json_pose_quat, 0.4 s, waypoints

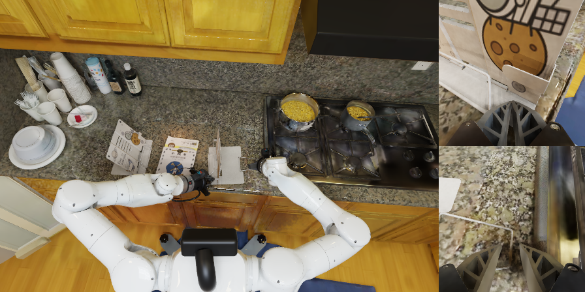R 525 -228 12, 55 6 -83, 11 -99 0, 21. L 434 5 11, 41 -65 -64, -85 -52 -2, 0. Camera -90 -17 1146, 53 -1 -85, 1 -100 1
{"right": {"position": [0.525, -0.228, 0.012], "rotation": [0.013, -0.955, -0.052, -0.291], "gripper": 0.021}, "left": {"position": [0.434, 0.005, 0.011], "rotation": [0.202, 0.788, -0.446, 0.374], "gripper": 0.000}}

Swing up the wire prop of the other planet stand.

{"right": {"position": [0.524, -0.229, 0.008], "gripper": 0.000}, "left": {"position": [0.428, 0.008, 0.003], "rotation": [0.201, 0.793, -0.447, 0.362]}}
